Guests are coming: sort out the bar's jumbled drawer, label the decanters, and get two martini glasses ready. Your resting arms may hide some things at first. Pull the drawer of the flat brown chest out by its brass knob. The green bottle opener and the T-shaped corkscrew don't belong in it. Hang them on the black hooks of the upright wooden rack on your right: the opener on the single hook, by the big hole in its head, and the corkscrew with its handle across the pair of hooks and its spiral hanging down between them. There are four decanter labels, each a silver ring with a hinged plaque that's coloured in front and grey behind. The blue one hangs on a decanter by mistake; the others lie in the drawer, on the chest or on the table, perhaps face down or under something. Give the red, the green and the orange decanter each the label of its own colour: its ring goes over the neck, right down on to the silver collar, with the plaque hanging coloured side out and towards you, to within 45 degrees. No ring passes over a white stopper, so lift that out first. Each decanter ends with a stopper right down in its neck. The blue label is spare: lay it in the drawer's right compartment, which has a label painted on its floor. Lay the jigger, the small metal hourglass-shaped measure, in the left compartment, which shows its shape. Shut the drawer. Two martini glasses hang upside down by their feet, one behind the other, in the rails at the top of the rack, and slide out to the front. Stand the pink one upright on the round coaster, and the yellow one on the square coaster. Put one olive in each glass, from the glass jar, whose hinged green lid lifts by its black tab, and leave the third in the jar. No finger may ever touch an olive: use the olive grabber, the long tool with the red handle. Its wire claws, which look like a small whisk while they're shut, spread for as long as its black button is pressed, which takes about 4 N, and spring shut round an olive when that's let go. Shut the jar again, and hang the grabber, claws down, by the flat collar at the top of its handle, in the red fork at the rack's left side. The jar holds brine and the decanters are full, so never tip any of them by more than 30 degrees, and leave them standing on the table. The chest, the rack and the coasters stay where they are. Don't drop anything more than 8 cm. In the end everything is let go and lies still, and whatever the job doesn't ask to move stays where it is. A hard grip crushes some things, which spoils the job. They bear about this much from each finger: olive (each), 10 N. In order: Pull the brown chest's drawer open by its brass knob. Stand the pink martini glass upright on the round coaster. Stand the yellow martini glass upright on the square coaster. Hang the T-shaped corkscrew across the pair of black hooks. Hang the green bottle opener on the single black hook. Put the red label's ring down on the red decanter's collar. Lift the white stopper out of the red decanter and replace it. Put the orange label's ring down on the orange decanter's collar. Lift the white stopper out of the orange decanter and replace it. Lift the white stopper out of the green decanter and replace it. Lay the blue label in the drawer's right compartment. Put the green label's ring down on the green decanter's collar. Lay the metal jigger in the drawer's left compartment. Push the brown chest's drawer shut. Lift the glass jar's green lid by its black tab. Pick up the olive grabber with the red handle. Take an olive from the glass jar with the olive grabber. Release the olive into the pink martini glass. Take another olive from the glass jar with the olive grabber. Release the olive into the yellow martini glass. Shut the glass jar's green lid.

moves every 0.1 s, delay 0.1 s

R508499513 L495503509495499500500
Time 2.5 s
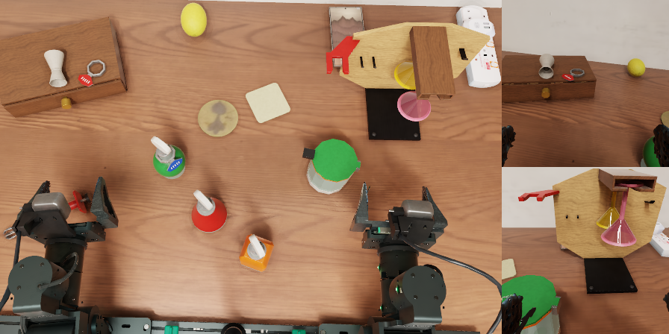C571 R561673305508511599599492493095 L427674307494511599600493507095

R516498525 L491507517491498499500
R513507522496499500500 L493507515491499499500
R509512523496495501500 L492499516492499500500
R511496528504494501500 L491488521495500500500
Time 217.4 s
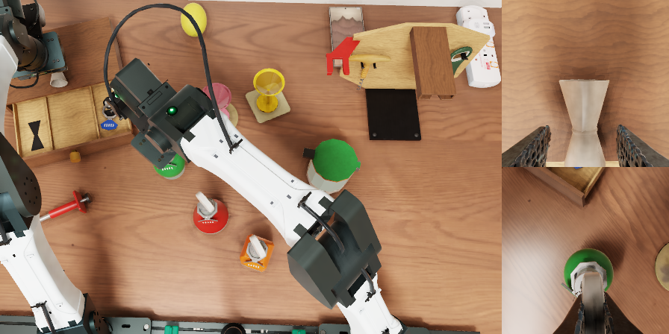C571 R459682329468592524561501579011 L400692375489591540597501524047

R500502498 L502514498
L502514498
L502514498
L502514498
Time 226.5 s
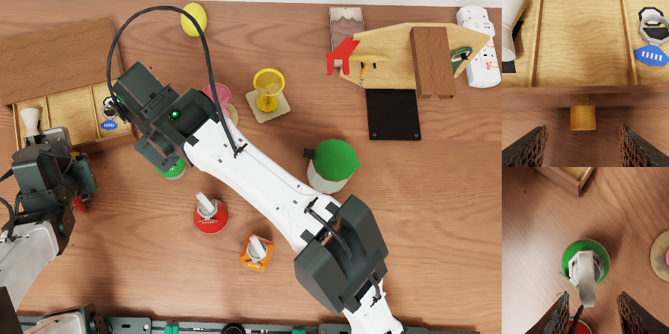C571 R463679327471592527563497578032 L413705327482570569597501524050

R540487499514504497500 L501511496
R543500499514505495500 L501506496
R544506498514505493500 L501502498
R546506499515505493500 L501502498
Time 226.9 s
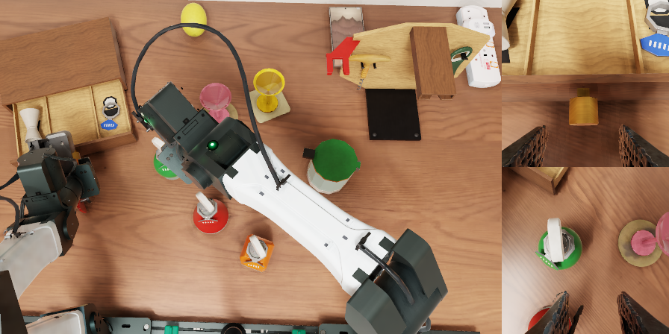C571 R474675324472586542566485574032 L413708327482571568597501525050

R547506500516506494500 L501502498
R547508499515506494500 L502502498
R547511500514506493500 L501501498
R547515500514506493500
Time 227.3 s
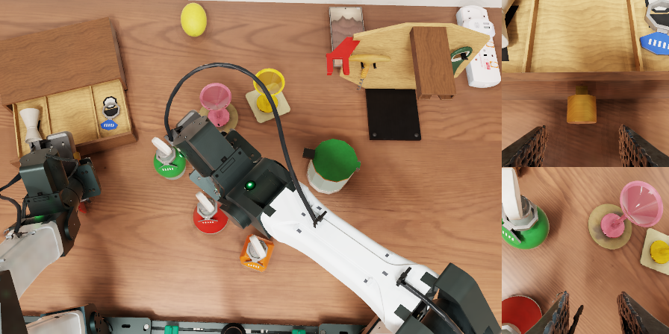C571 R486677322477579557569471567032 L413708326481571568597502525050

R546517500514506493500
R546520499513506492467
R545522499513506492467
R544523499513506492489
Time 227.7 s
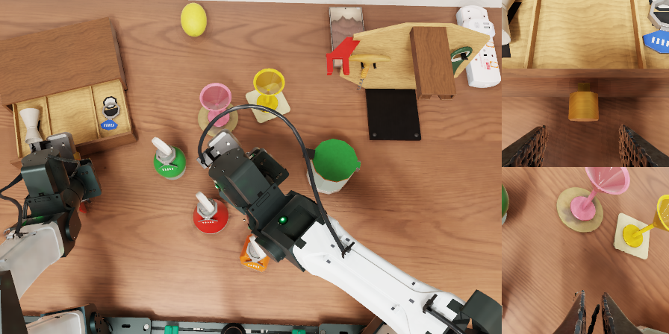C571 R499683321482569570571460558005 L413709326480571567596502527050

R544526498512506492500
R543527498511506492500
R542528497510506492500
R530519498506504492500
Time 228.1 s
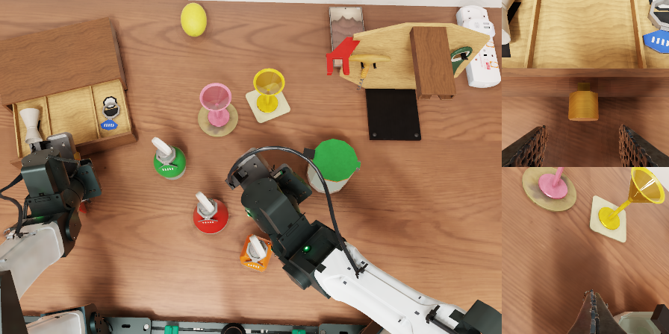C571 R510691319488558581573450547000 L413709326480571567596502527050

R526518499505504492500
R522515501506504495500
R524521500504504494500
R524525498502503492500
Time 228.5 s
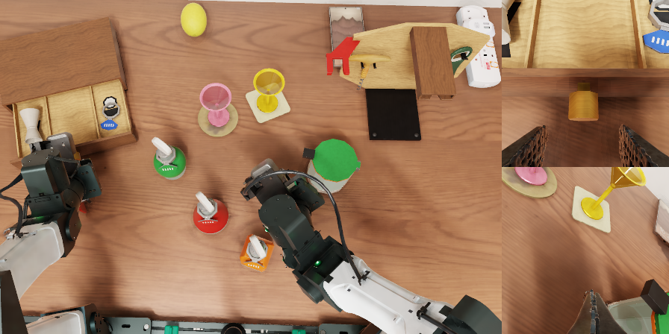C571 R517695319492550586573445540000 L413709326480571567596502527050

R520521499501503493500
R515517499500502494500
R512514502500502495500
R511512504500502496500
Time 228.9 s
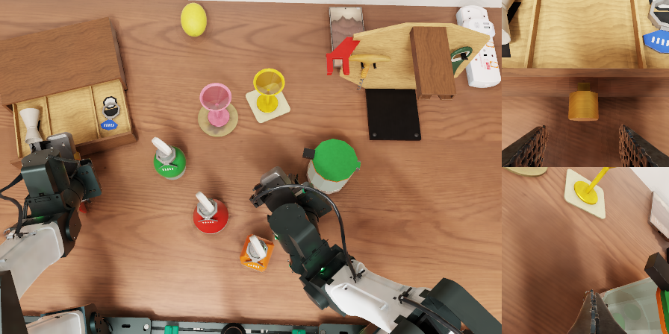C571 R521699318494547588572441536000 L413709326480571567596502527050

R510513505499502495500
R509511506498501495500
R506509507498500496500
R504506507498500497500
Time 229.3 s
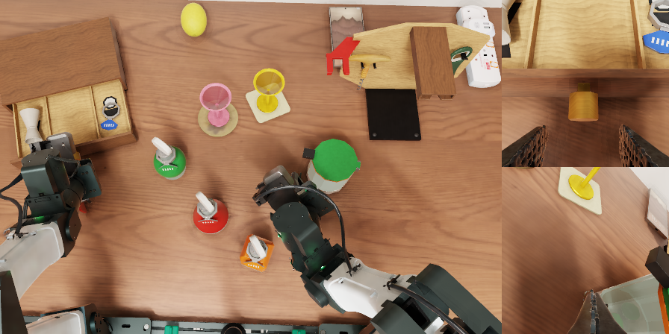C571 R523701320496547588572440535000 L413708326480571567596502527050

R501505505
R499504505
R498503504
R498503504
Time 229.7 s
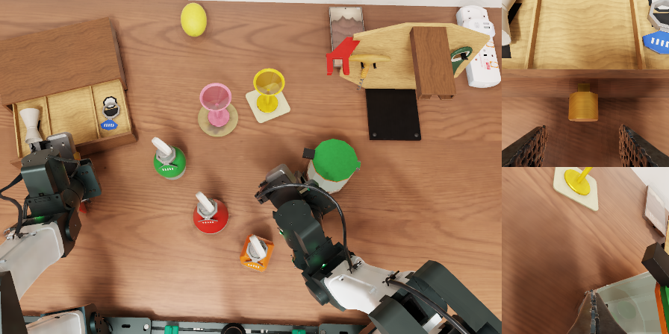C571 R524702321498547588571439534000 L413708326480571568596502527050

R498503504
R498503504
R497501504
R497499504
R497499503
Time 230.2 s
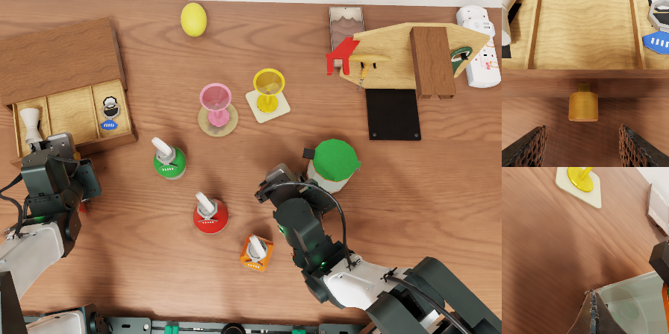C571 R524703321498548588570438536000 L413708326480571568596502527050

hold
hold
hold
hold
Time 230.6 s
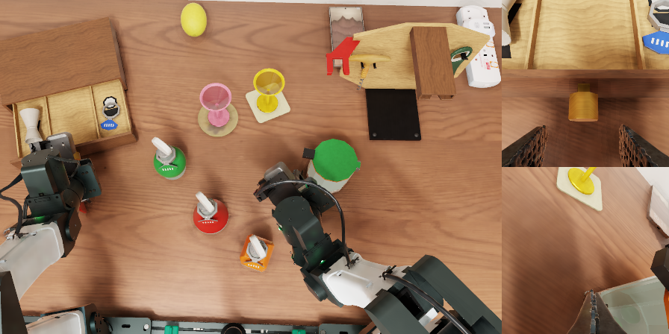C571 R524703322498548587570439536000 L413708326480571568596502527050

R499499504 L498501506
R499499508 L495502513
R498499513 L493503521
R498500516 L490501528
R497499518 L486496538
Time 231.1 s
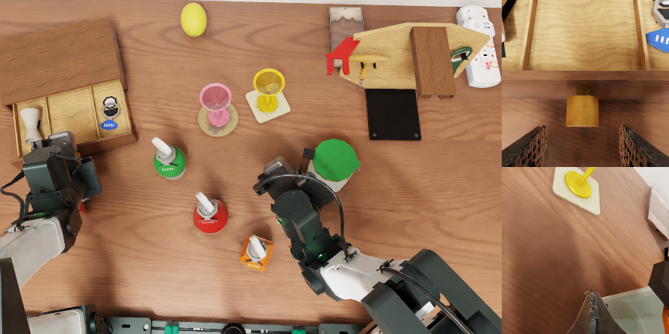C571 R523703325498548587571439535000 L413710328480572566596502527050

R497499518 L484494543
R498499514 L483495547
R498499509 L481494550
R498499505 L484494540
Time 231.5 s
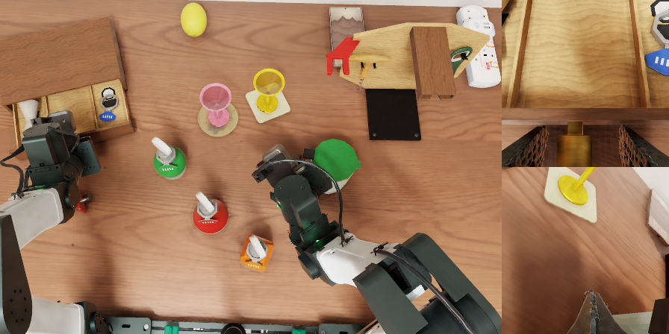C571 R523703330499549587570439536000 L411710339480572566596502526050

R498493503 L484494538
R499490502 L484495537
R500487501 L484495538
R500477502503500502500 L485495534
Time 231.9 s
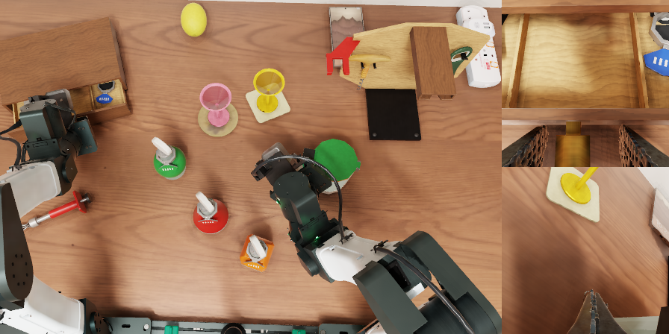C571 R523703330499551586569438537000 L408710350480572566597502526050

R500474502504500502500 L486495530
R500474503504500502500 L486496527
R500480503503500502500 L488496521
R501483502503500502500 L489496518
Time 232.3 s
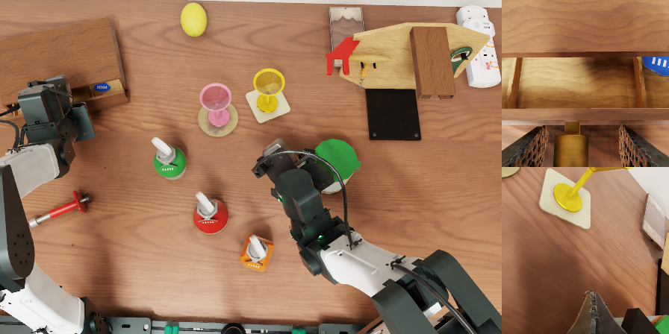C571 R523698330498550587569438537000 L406710356481572566597502526050

R501484501 L489496517
R501482501503500502500 L489496517
R501481502503501502500 L489496517
R501480503503501502500 L489496517
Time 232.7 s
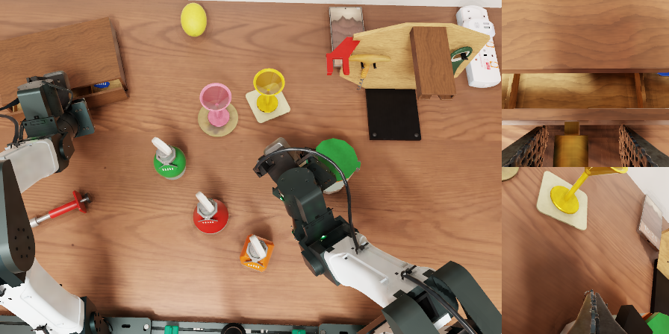C571 R524696330498550586569438537000 L406710358481572566597502526050

R501480503503501502500 L489496517
R501483503503501502500 L490496515
R500486503504501502500 L490497513
R500489503503500502500 L490497511
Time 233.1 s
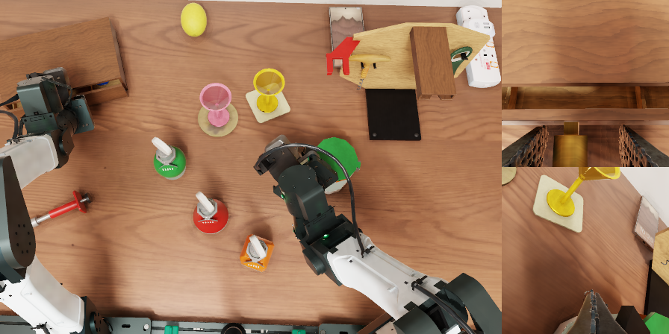C571 R524694330498551586569438537000 L406710360481572566597502526050

R500490503503500502500 L490497511
R500489503503500502500 L491497511
R500490502503500502500 L491497511
R500491502503501502500 L492497508
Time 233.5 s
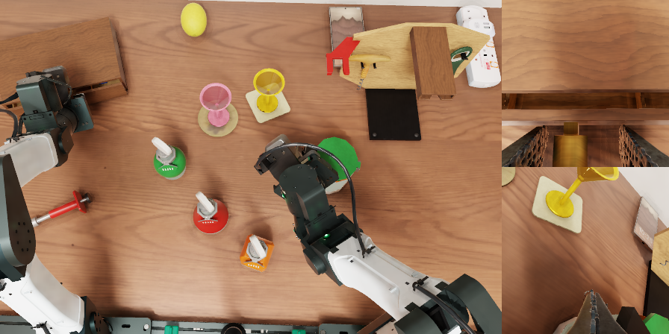C571 R524693330498550586569439537000 L405710361481572567597502526050

R500494502 L493498505
R500496501 L496499502
R500497501 L497500501
R500497501 L497500501
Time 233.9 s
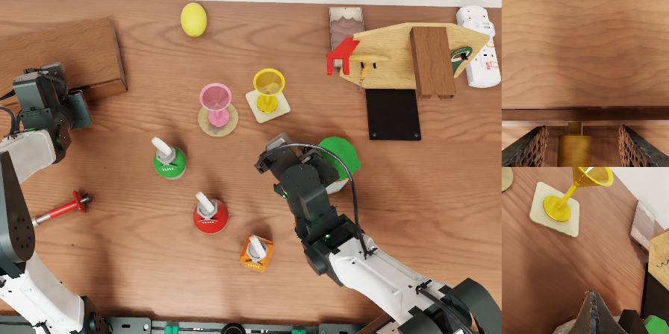C571 R524692330498549587570439536000 L404709362482572567597501525050

L497500501
L497499501
L498499501
L498499501
L498499501
L498499501
L498499501
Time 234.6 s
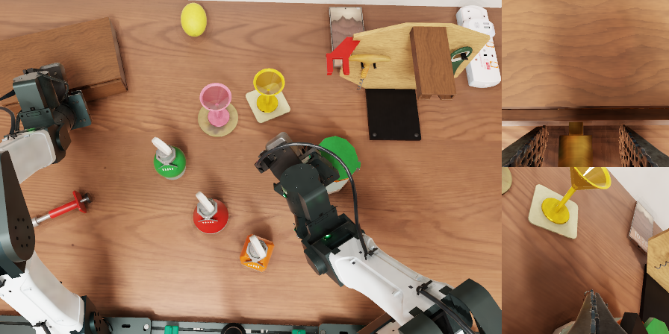C571 R524691331498548588570439536000 L404710362481572567597501525050

L498499501
L498499501
R503493499 L501492492
R505485498 L505486484
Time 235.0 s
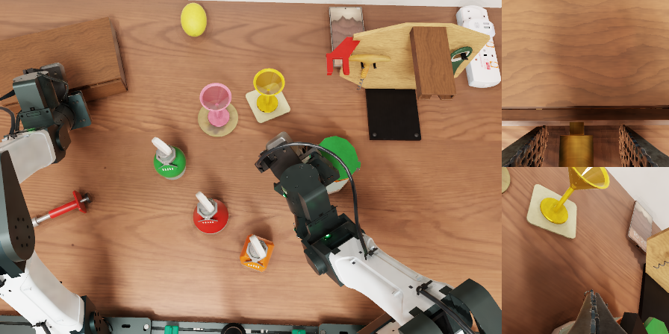C571 R524691331498548588570438535000 L404710362481572567597501525050

R510476498 L507480473499503501500
R514472498 L509475462496505501500
R518473497 L510481458491510503500
R519475496499497499500 L511490460488515504500
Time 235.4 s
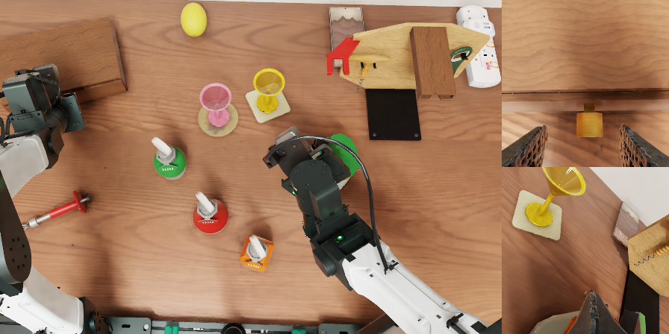C571 R529682330500547588572439533000 L403703357481572566597504524050

R521480495499496499500 L512497461486519504500
R522483494499495499500 L513499462485522504500
R523488493498494498500 L513495466486523505500
R524492493498494498500 L512490470487524505500
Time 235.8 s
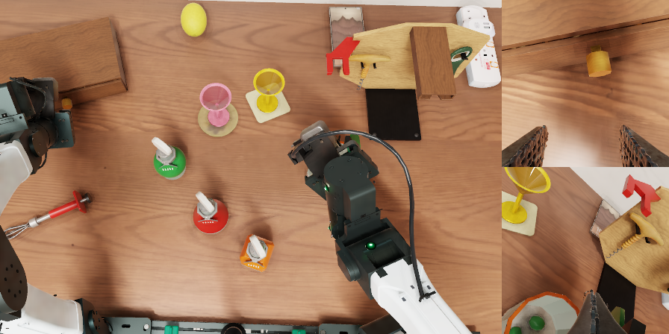C571 R538673328502546589573439530000 L403703345487583555599511508050

R524496493498493498500 L511485474489524505490
R524500492497493498500 L509482476490524506490
R524507490496492498500 L509483475490523506495
R523513490496492498500 L508484474490523506500
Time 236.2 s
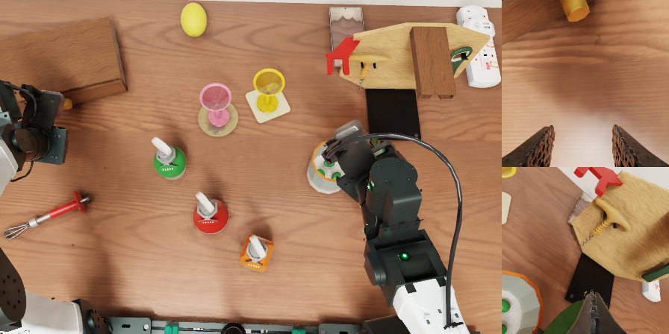C571 R551668326504544590573438527000 L404701335493591541598515484041

R510517491495491499500 L507485473489523506500
R497523492493490499500 L507485473489523506500
R490526493492491500500 L506485473489523506500
R491526493492493500500 L505486472489522507500
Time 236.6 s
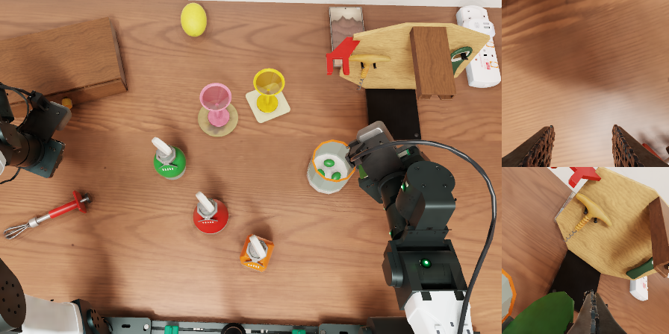C571 R557665325503542591572436527000 L405699326497596528591514461041

R493526493492495500500 L504486471488522507500
R495525494493496500500 L504487471488522507500
R496521495494497500500 L503487471488522507500
R498514497496498500500 L504487470487522507500
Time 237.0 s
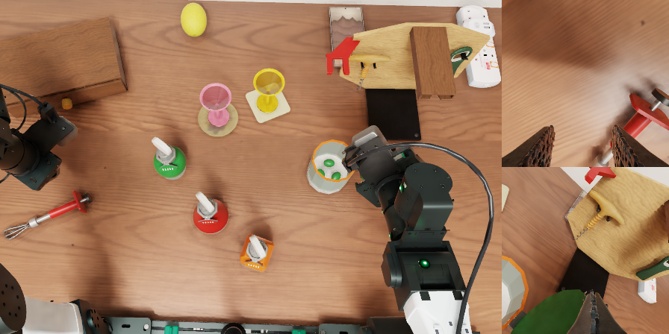C571 R555669324499545589571437532000 L405696318497599513580511441041

R499508498 L504487469487522508500
R500503499 L503487469487522508500
L503488469487522507500
L504489472488521507500
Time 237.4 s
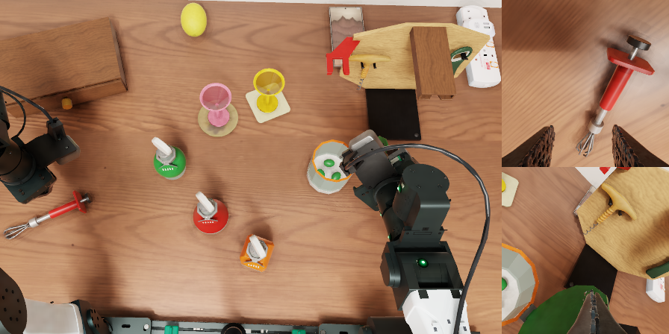C571 R555672323498548588571438535000 L403694309492600499566505425041

L505491480492516505500
L506498487495511504500
L506504489497508503500
L508507489497506501500
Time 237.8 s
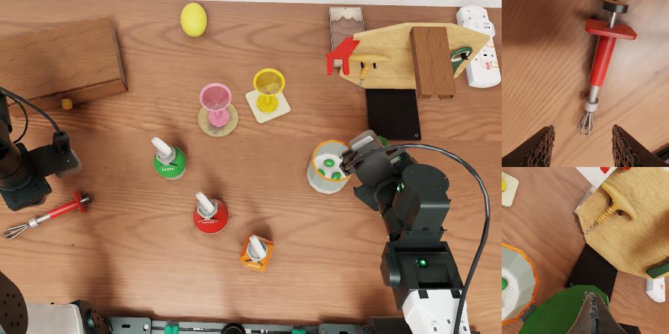C571 R555672323498548588571438535000 L402692305487599493555502417041

L509510487496504500500
L511512485496503499500
L511514485496502499500
L512515485496502499500
